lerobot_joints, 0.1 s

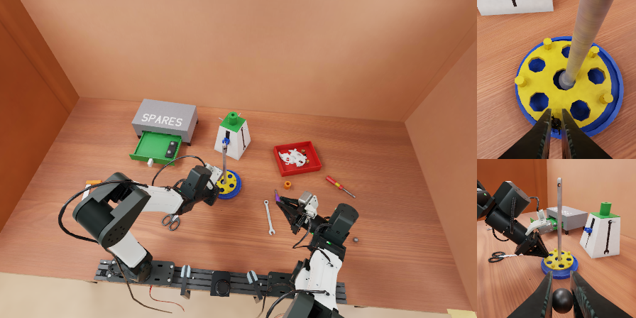R joints -26 45 7 11 -82 -26, 211 -168 187, 56 82 -7, 82 -57 -1, 17. L joints -33 93 30 17 -3 -2, 315 60 43, 61 -33 -72, -48 -88 -1, 8. Camera -132 -47 920, 55 3 -83, 9 -100 2
{"right_j1.pos": -26.2, "right_j2.pos": 45.5, "right_j3.pos": 7.4, "right_j4.pos": 10.9, "right_j5.pos": -81.6, "right_j6.pos": -26.4, "right_grip.pos": 18, "left_j1.pos": -33.3, "left_j2.pos": 93.3, "left_j3.pos": 30.1, "left_j4.pos": 17.0, "left_j5.pos": -2.6, "left_j6.pos": -1.8, "left_grip.pos": 9}

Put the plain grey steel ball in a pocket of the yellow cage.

{"right_j1.pos": -26.2, "right_j2.pos": 45.5, "right_j3.pos": 7.4, "right_j4.pos": 10.9, "right_j5.pos": -81.6, "right_j6.pos": -26.4, "right_grip.pos": 2, "left_j1.pos": -34.3, "left_j2.pos": 93.9, "left_j3.pos": 30.6, "left_j4.pos": 17.6, "left_j5.pos": -3.1, "left_j6.pos": -2.5, "left_grip.pos": 0}
